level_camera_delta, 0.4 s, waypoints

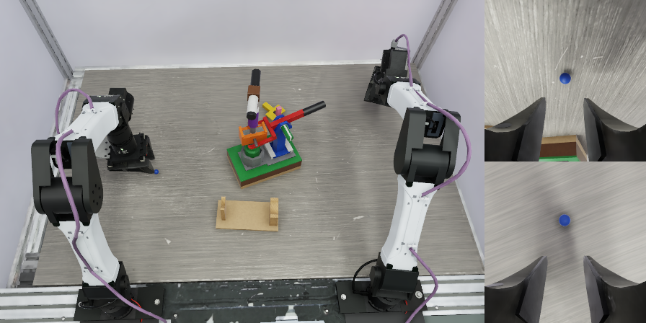R 404 906 756, 25 71 66, 94 -1 -35, 37. L -264 906 527, 0 100 -1, -11 1 99, 38. Camera 959, -1 86 51, 100 1 0

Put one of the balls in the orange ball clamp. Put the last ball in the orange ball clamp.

R507501513505500498499 L500500500500500500499
